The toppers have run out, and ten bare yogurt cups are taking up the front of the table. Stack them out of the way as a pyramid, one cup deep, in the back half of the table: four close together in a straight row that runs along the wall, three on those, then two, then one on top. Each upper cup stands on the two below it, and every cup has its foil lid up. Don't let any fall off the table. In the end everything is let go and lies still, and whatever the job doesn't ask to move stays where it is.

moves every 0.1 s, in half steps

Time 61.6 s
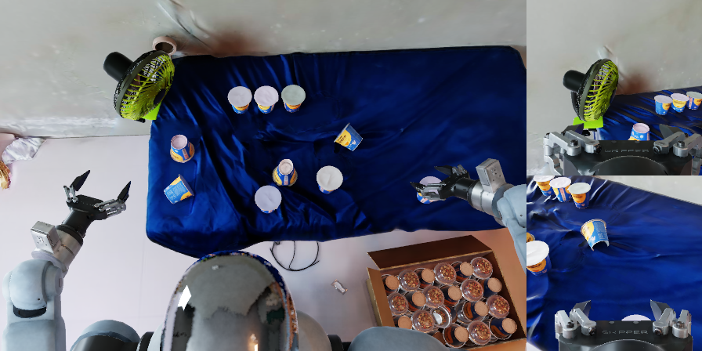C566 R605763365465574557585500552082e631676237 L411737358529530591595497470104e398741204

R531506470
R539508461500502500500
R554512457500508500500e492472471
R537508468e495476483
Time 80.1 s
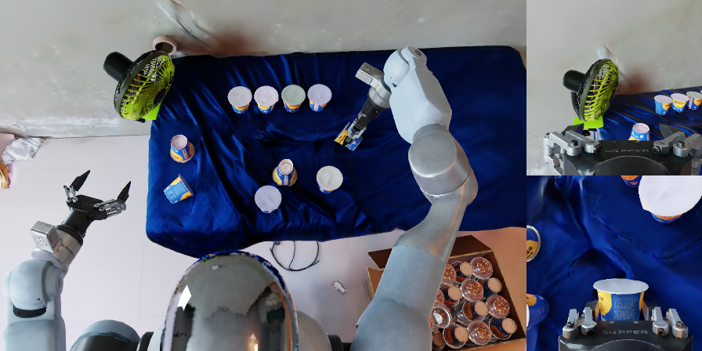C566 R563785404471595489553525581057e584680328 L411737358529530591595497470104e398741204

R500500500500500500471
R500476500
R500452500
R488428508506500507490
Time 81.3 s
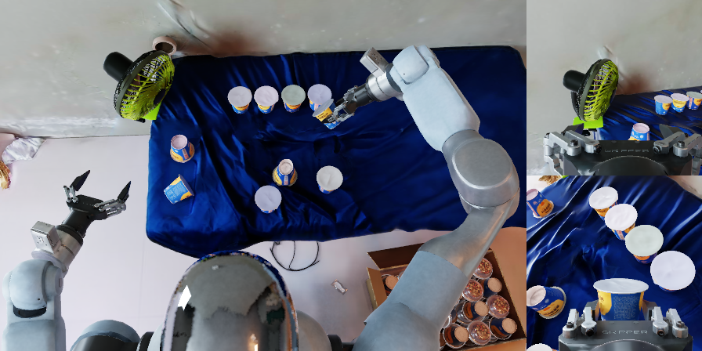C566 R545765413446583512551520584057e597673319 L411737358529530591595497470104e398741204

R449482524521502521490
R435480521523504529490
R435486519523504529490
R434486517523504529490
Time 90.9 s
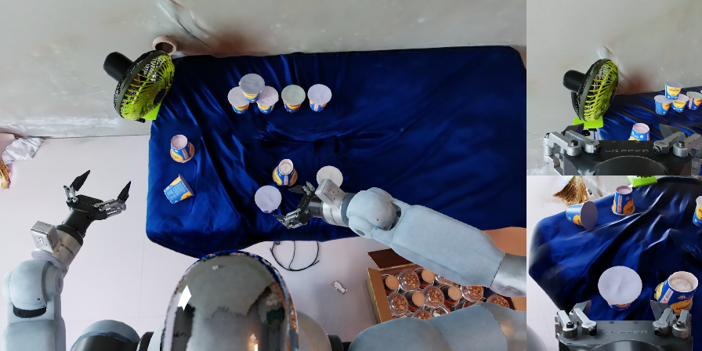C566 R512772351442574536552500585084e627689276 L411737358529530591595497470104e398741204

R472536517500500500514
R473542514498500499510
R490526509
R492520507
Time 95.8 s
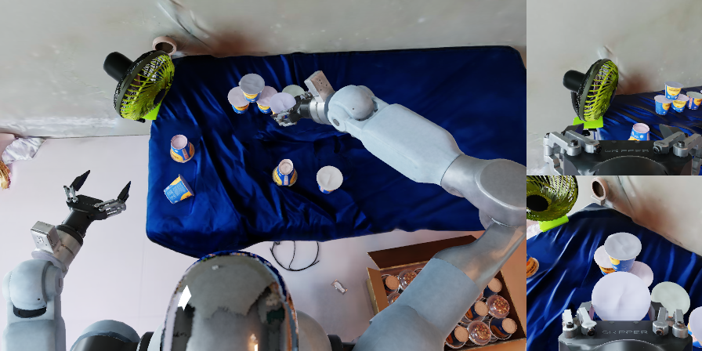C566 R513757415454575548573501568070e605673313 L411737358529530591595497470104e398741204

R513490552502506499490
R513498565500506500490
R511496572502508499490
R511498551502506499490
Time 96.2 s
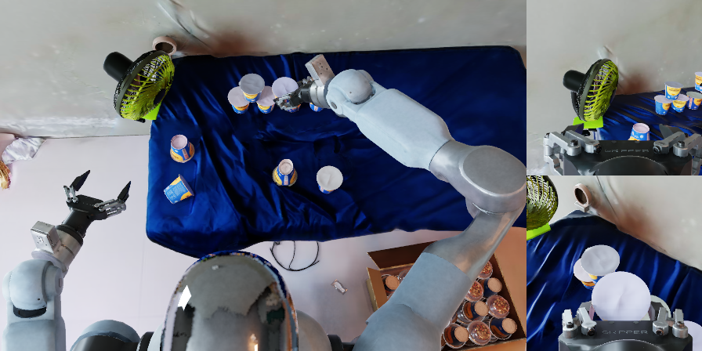C566 R515756426457575551576500565070e598672318 L411737358529530591595497470104e398741204

R503506539501504502490
R498512536e469492522
R497516532e467488522
R502510529501504498490
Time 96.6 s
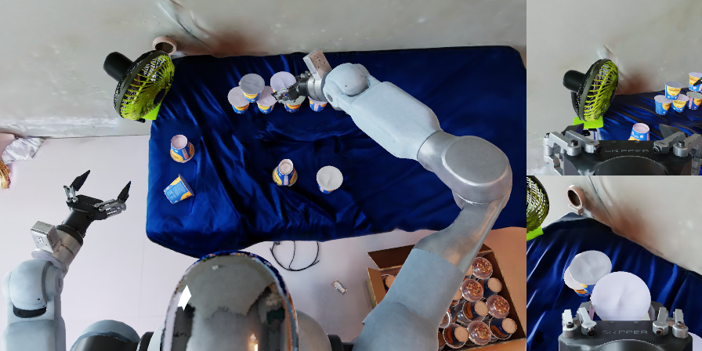C566 R514759433457574551577500564070e593671322 L411737358529530591595497470104e398741204

R503506524
R498508515
R498508513
R498506515e482490510
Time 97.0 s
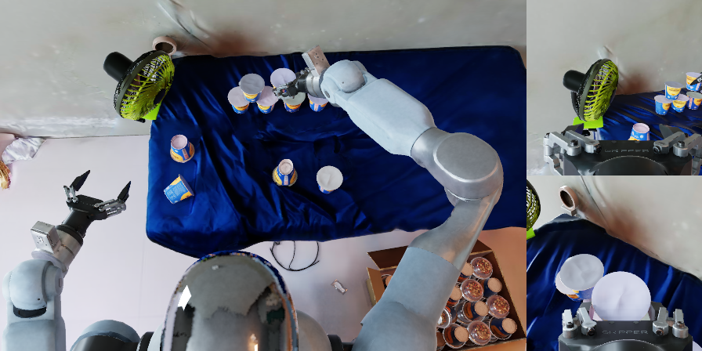C566 R514760436458574552577500563070e590672324 L411737358529530591595497470104e398741204

R498506515e480488510
R503504516
R503498512
hold
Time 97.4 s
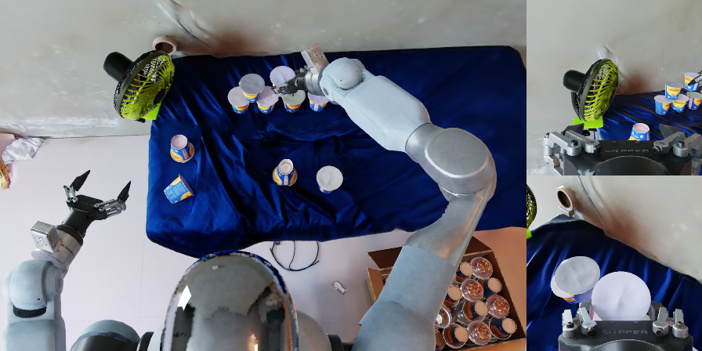C566 R514761438458574552578500563070e587671326 L411737358529530591595497470104e398741204

hold
hold
R498514501
R498522499
R497526497498502501490
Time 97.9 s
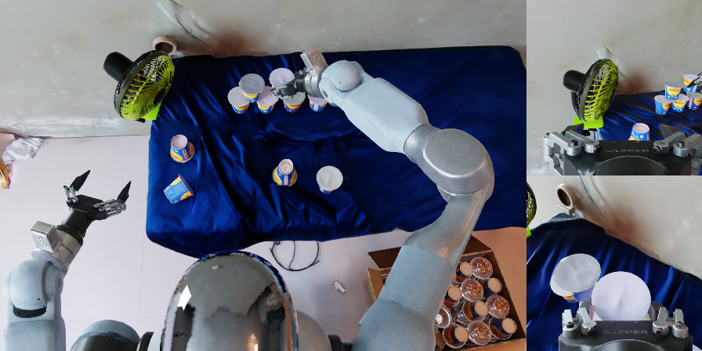C566 R514763438458574552578500563070e587672326 L411737358529530591595497470104e398741204

R498520501
R496516501
R498514501
R498514501
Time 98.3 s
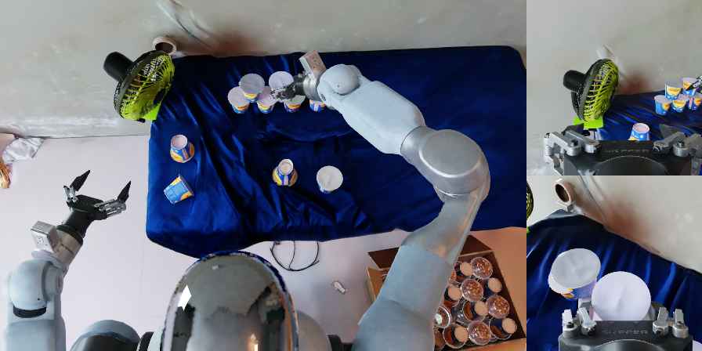C566 R513767438458574552578500563070e586673327 L411737358529530591595497470104e398741204

R498516501e491498505
R500510500e493494504
hold
R501496504
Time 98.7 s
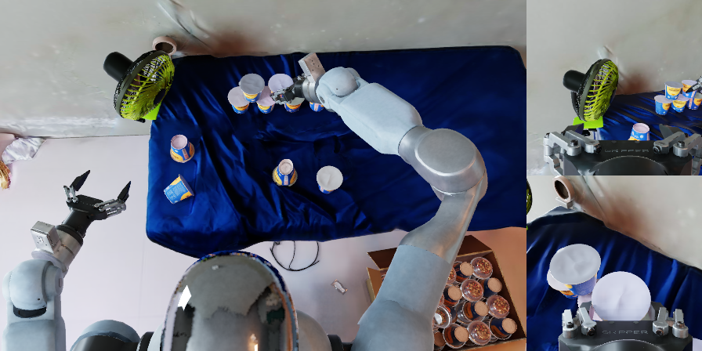C566 R513769438458574552578500563070e585673327 L411737358529530591595497470104e398741204

R501496502
hold
hold
hold
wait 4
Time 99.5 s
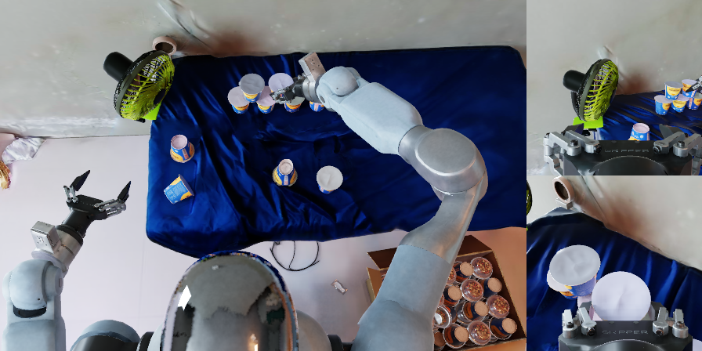C566 R513768438458574552578500563070e585673327 L411737358529530591595497470104e398741204

R500500500500500500514
R500500500500500500514
R500500500500500500512
hold
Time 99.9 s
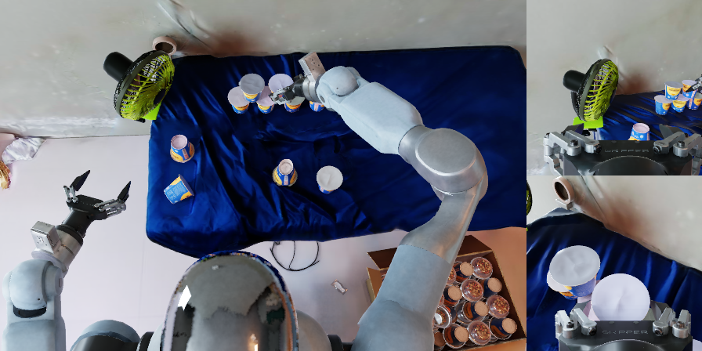C566 R513768438458574552578500563082e586673327 L411737358529530591595497470104e398741204

hold
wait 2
R511482486
R520464475
R529438464502498499500
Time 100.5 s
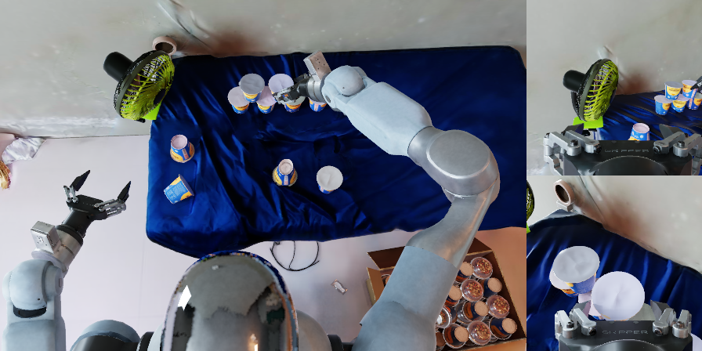C566 R516763435458574552578500562082e590670324 L411737358529530591595497470104e398741204

R530428454500494500500
R534450444500492500500
R534476440499490498500
R534494432498488499500
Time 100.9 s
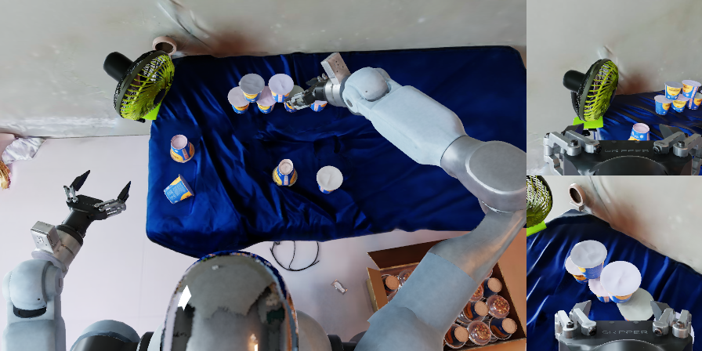C566 R524754424455574550574500567082e601663315 L411737358529530591595497470104e398741204

R519494459499492498500
R520500461499492498500
R525504445500488500500
R540506438500488500500
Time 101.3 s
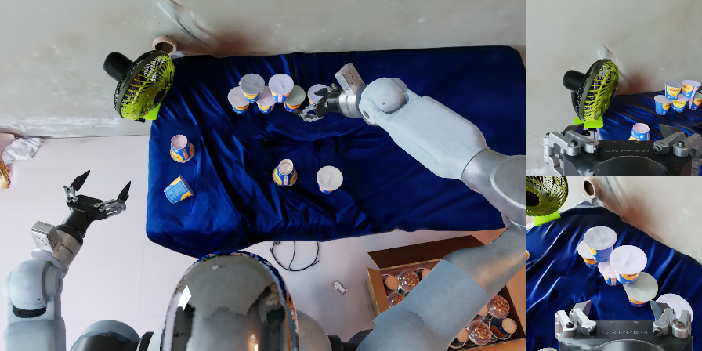C566 R530754414452574547570500572082e608661307 L411737358529530591595497470104e398741204

R521504458498492499500
R520504461498490499500
R528506448500486500500
R543510439500486500500
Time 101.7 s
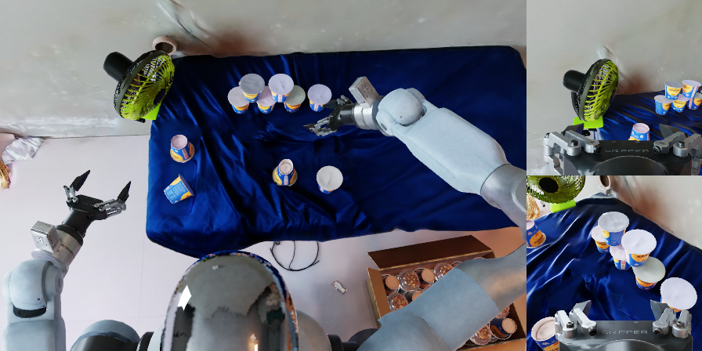C566 R536755404448575542563500578082e614661300 L411737358529530591595497470104e398741204

R520506461500490500500
R518504463500492500500
R528508446500486500500
R540514438500486500500
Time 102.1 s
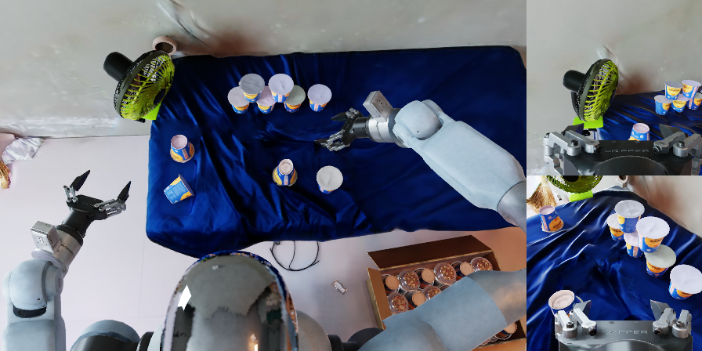C566 R542756394445575537556500583082e619662292 L411737358529530591595497470104e398741204

R521508465500492500500
R520506463500492500500e520518469
R528508448500486500500e526524455
R536516439498486501500
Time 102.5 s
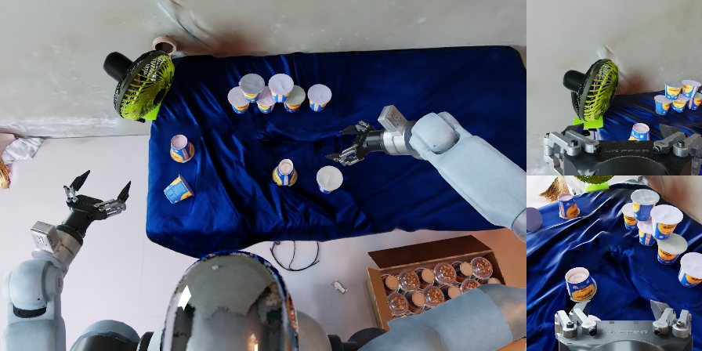C566 R548758384442575532549500587082e624665284 L411737358529530591595497470104e398741204

R518508463500492500500
R519512465500494500500
R525516451501488502500
R534522444500490500500
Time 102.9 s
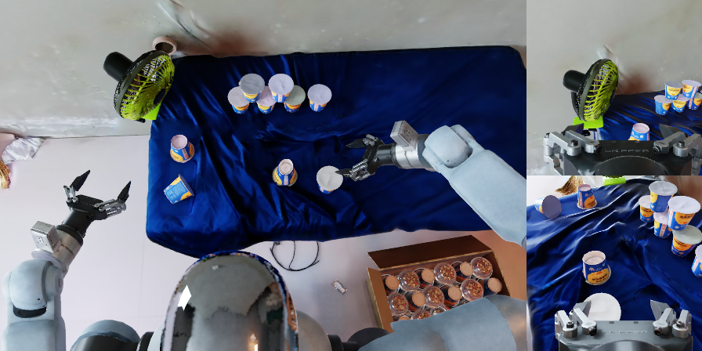C566 R553761375439574529543500590082e627667277 L411737358529530591595497470104e398741204

R524514462500494500500
R507518475501494502500
R503526482e504518493
R504532480498498499500e505518494
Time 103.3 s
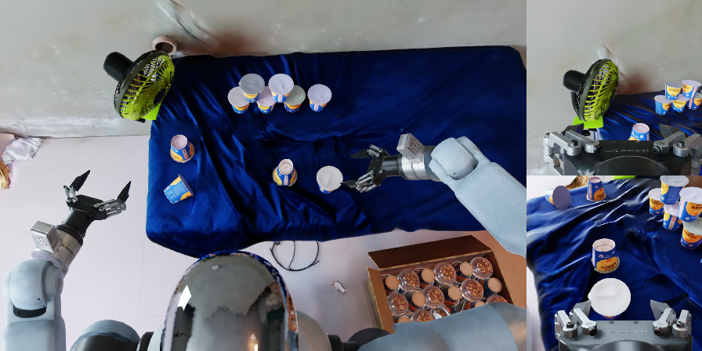C566 R555765369438574527540500592082e628670273 L411737358529530591595497470104e398741204

R502524485
R499518490500496500500
R502516491
R503518491
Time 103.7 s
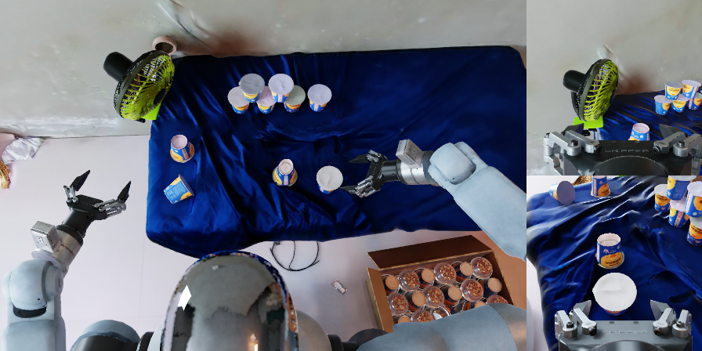C566 R555768368437574526538500592082e628671273 L411737358529530591595497470104e398741204

R503518491
R503518489500498500500
R501516489
R502512493
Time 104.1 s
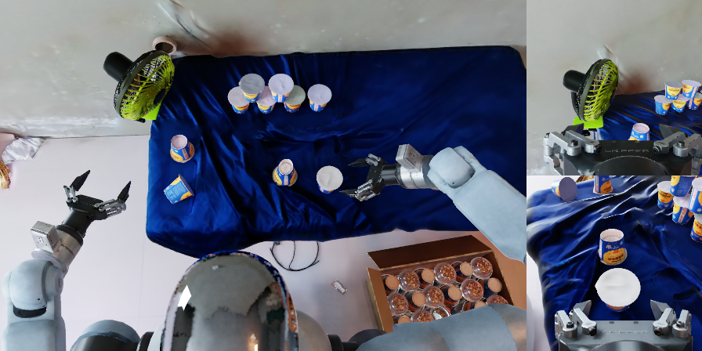C566 R555771366437573525537500593082e629672272 L411737358529530591595497470104e398741204

R503506497
R501504498
R501504498
R501504498
R501504498
R501504498
R501504498
hold
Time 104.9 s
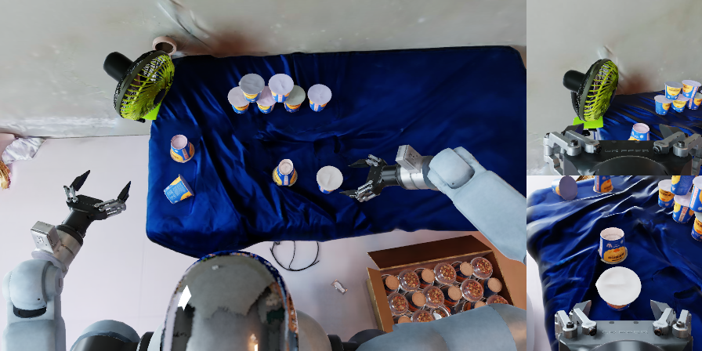C566 R555771366437574525537500593082e629672273 L411737358529530591595497470104e398741204

hold
hold
hold
R483520507500498500514
R470536513500498500514
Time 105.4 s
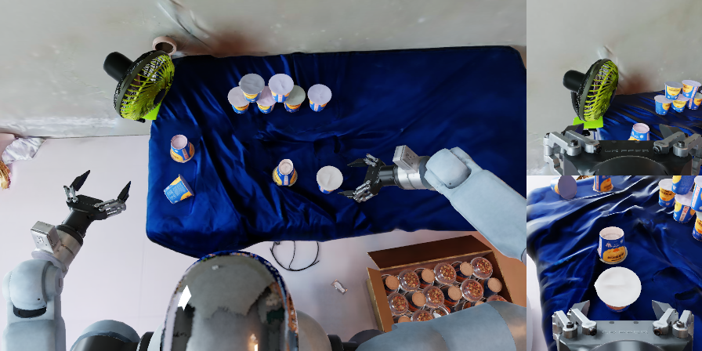C566 R553774367437574525537499593090e628672275 L411737358529530591595497470104e398741204

R469538509498500499510
R485522505
R487518504
R486518508
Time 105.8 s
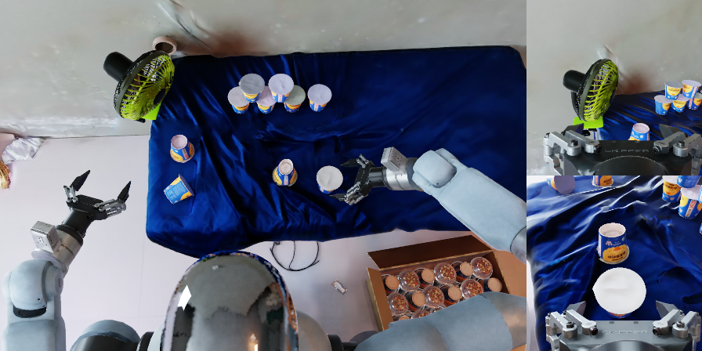C566 R549779368438574525537500593096e626672281 L411737358529530591595497470104e398741204

R483518507
R488514508
R490510507
R490508507
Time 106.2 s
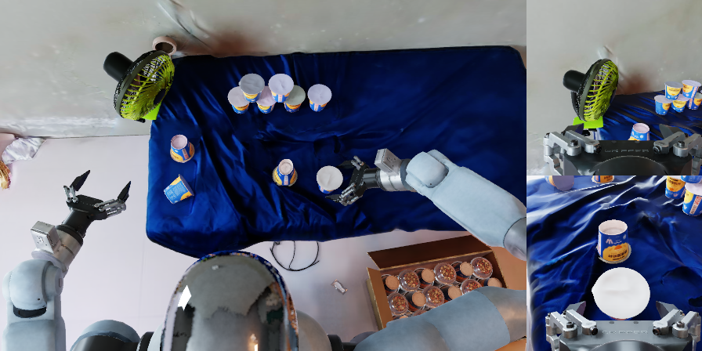C566 R547782369438574524537500593096e625673284 L411737358529530591595497470104e398741204

R490506507
R490506507e498512507
R490506507e499512504
R495502506
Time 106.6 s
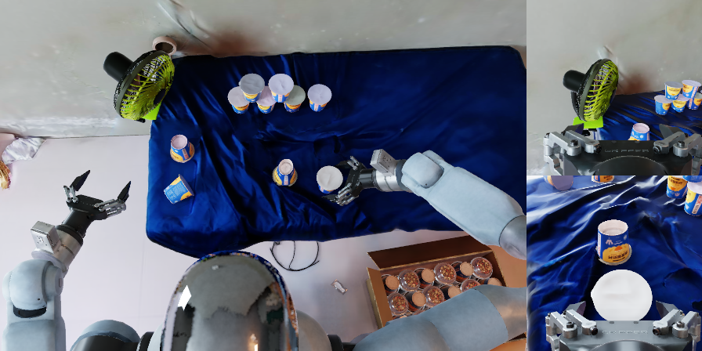C566 R545784369438574524537500593096e624674286 L411737358529530591595497470104e398741204

R499498504
R499496504
R499498504
R499498504
R499496504
R499496504
R499496504
R499496504
R499496504
hold
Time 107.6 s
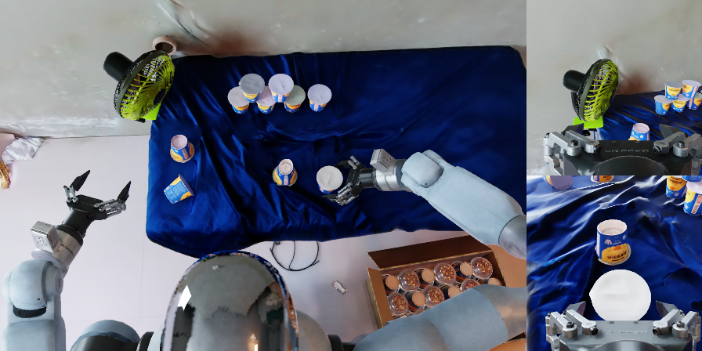C566 R545784370438574525537500593096e624675286 L411737358529530591595497470104e398741204

hold
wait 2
R498500501500500500460
R498500501500500500460
R500500500500500500460
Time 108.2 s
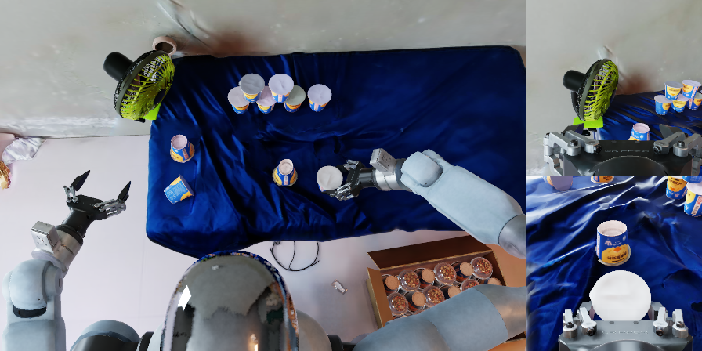C566 R545784370438574525537500593069e624675286 L411737358529530591595497470104e398741204

R500500500500500500471
R500500500500500500471
R500500500500500500471
R502476499
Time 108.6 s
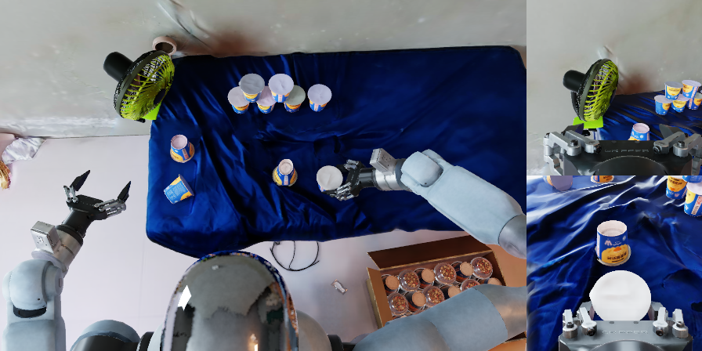C566 R545783370438574524537501593069e624674285 L411737358529530591595497470104e398741204

R500452500
R497428518502502501490
R492416529502504501490
R490434551502508501490
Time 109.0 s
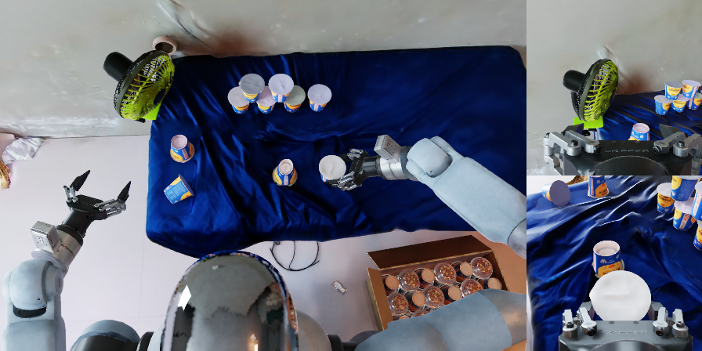C566 R545771374438574526539501592069e625671283 L411737358529530591595497470104e398741204

R488456564502510499490e490504524
R493470569499510498490e487508533
R497482545
R498486544500506500490
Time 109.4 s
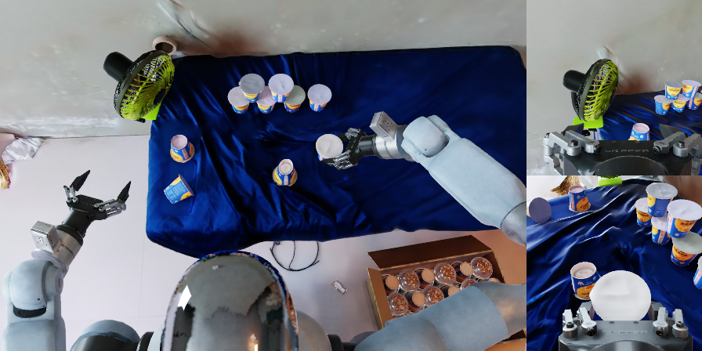C566 R543765385440575529544500590069e623671288 L411737358529530591595497470104e398741204

R496486557500512500490
R492478571502512499490
R496488543500508500490
R498490544500508500490
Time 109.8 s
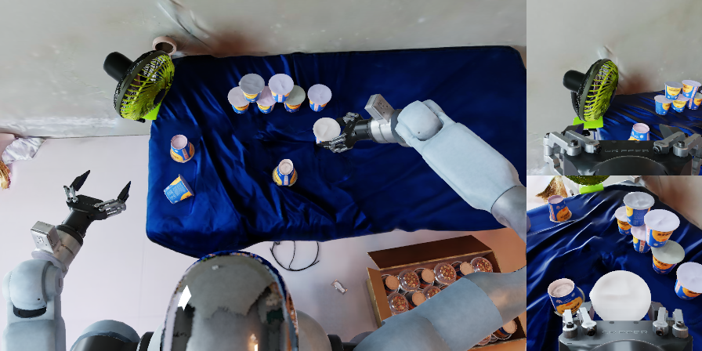C566 R542762396443575533550500586069e619671295 L411737358529530591595497470104e398741204

R497488559500512500490
R492480573502514499490e478512538
R497488545500508500490e487512520
R497492545501508502490
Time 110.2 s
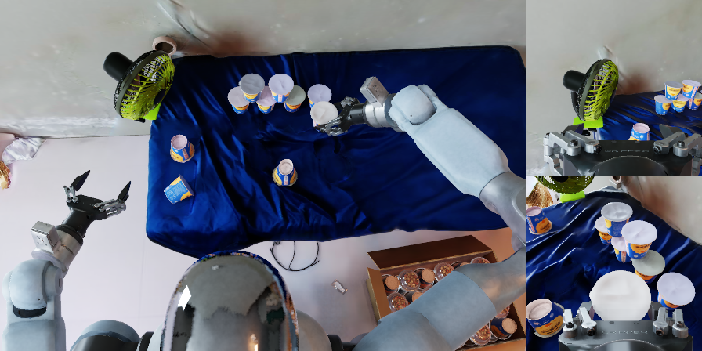C566 R540759407445575537557500582069e615672301 L411737358529530591595497470104e398741204

R497492561500512500490
R492486573500512500490
R499490546500508500490
R501496546502508499490
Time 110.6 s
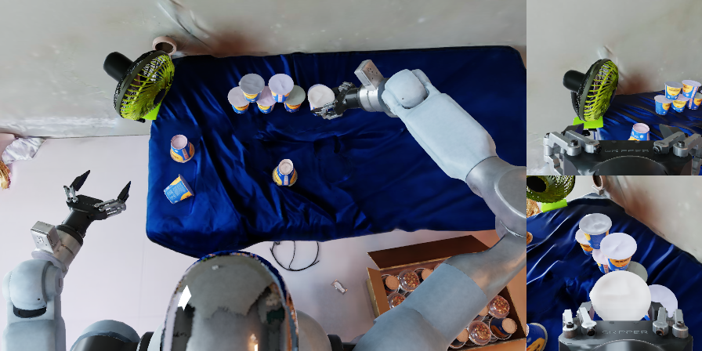C566 R539757419448575541562500578069e609672308 L411737358529530591595497470104e398741204

R495498560500510500490
R488494566501510502490
R498496549501508502490
R500510535
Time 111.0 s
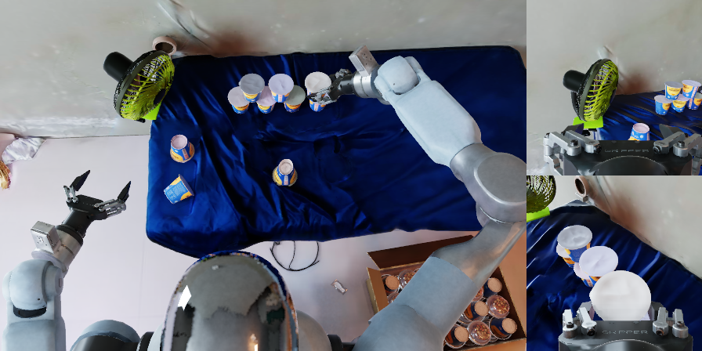C566 R537756429450574544566500575069e603674314 L411737358529530591595497470104e398741204

R492516529500504500490
R487516527
R492512523500504500490
R496508520
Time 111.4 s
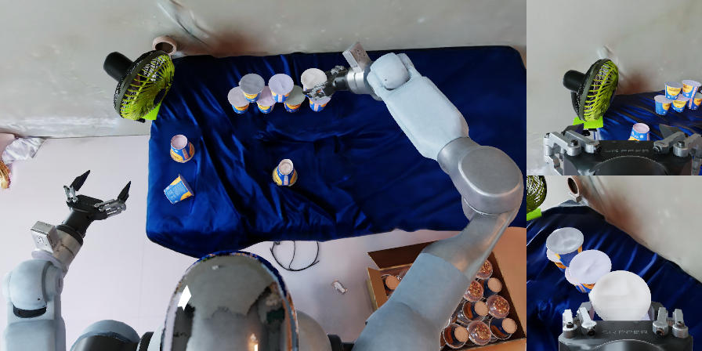C566 R535759434451575545568500574069e599676318 L411737358529530591595497470104e398741204

R496508516
R496508514
R495506512501502502490
R495506512
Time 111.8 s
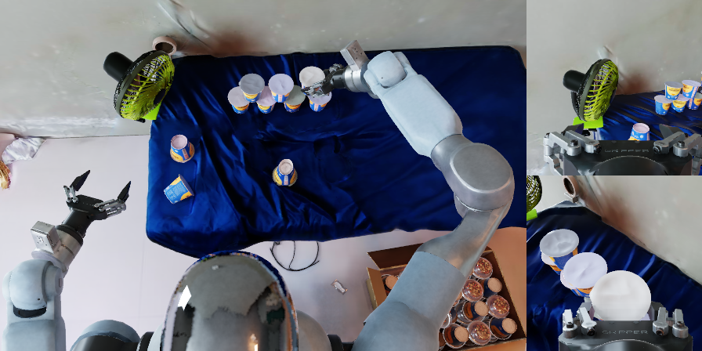C566 R534761437451574545568500573069e596677320 L411737358529530591595497470104e398741204

R495506512e486494510
R496504507e490492507
R503500503
R505496503
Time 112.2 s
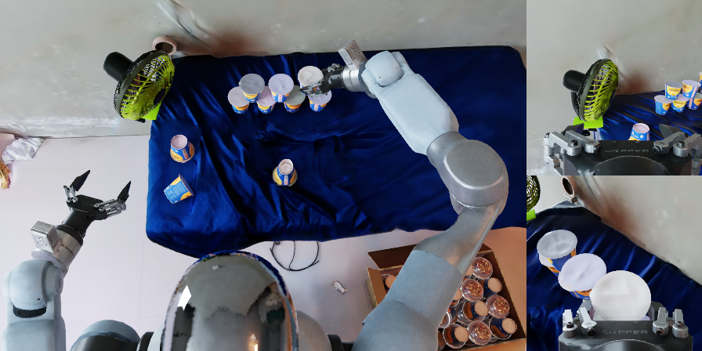C566 R533762438451574545568501573069e595677322 L411737358529530591595497470104e398741204

R502498501
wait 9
R500510500
R498520501
R498526499499502498490
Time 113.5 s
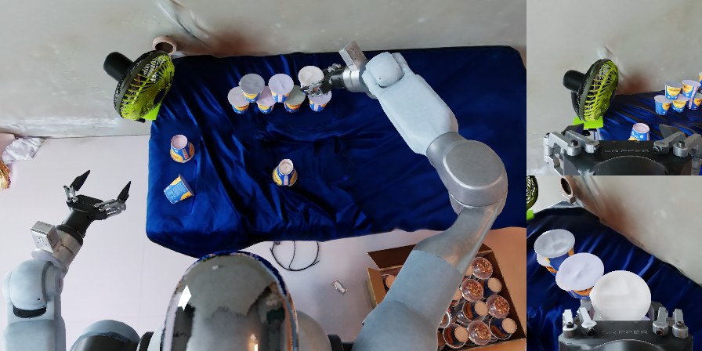C566 R534763439451574547569500573069e594677322 L411737358529530591595497470104e398741204

R497526497
R494522495
R494522495
R497520497
